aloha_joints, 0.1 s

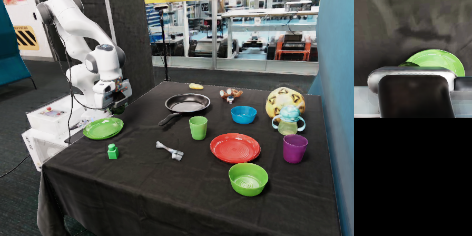R joints -12 -29 -19 -162 -13 134 30, 299 -169 102, -3 -1 -100, -7 -100 1, 59. Camera 1008 -912 554, -42 78 -47, 90 44 -7
[-0.208, -0.503, -0.329, -2.819, -0.232, 2.331, 0.529, 0.73]

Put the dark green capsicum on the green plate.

[-0.276, -0.592, -0.408, -2.891, -0.283, 2.342, 0.416, 0.23]
